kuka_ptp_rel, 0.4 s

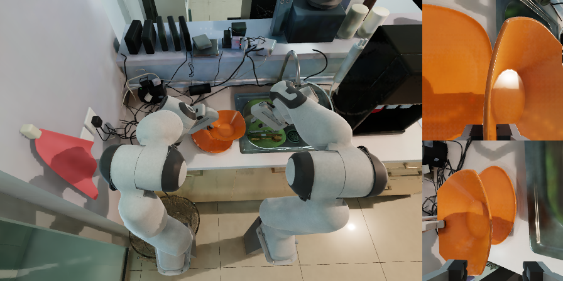R joints -12 -9 3 -141 51 115 14, 446 -203 198, 5 70 -72, -12 -71 -70, 45. L joints -31 4 17 -134 -61 129 78, 478 27 149, -3 -68 -74, -5 -73 68, 8. Camera -143 48 1095, 50 -2 -87, -9 -100 -2

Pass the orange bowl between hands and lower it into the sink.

R: PTP_REL {A1 2.33, A2 2.74, A3 2.09, A4 -1.09, A5 3.99, A6 4.57, A7 -1.95}
R: GRIP(44.7)
L: PTP_REL {A1 -0.05, A2 -0.37, A3 -0.26, A4 -0.20, A5 0.30, A6 0.38, A7 -0.32}
L: GRIP(0.0)
